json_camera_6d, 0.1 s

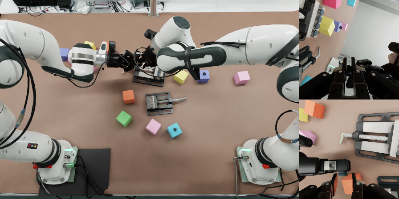R -44 -179 962, -47 30 83, 88 27 40, 30. L -50 -198 981, 99 5 16, 15 -65 -75, 11. Camera 1035, -1 -36 -93
{"right": {"position": [-0.044, -0.179, 0.962], "rotation": [0.102, -0.916, 0.387, 0.879, 0.265, 0.395], "gripper": 0.030}, "left": {"position": [-0.050, -0.198, 0.981], "rotation": [-0.065, -0.762, 0.645, 0.152, -0.646, -0.748], "gripper": 0.011}}

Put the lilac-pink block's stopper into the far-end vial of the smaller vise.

{"right": {"position": [-0.045, -0.179, 0.962], "rotation": [0.103, -0.916, 0.387, 0.879, 0.266, 0.395], "gripper": 0.031}, "left": {"position": [-0.049, -0.196, 0.983], "rotation": [-0.064, -0.760, 0.646, 0.153, -0.647, -0.747], "gripper": 0.010}}
